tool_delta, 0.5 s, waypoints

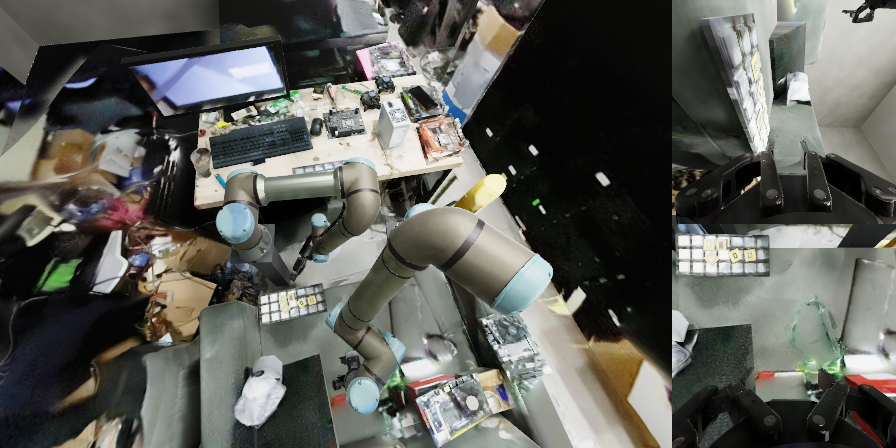R 84 1029 -137, 1 100 0, 98 -1 19, 88. L -177 1222 243, -47 0 -88, 0 -100 0, 36. Camera 971, 2 92 39, 100 -2 0

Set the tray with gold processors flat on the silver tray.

R500500499500500500500 L500430500500515499499
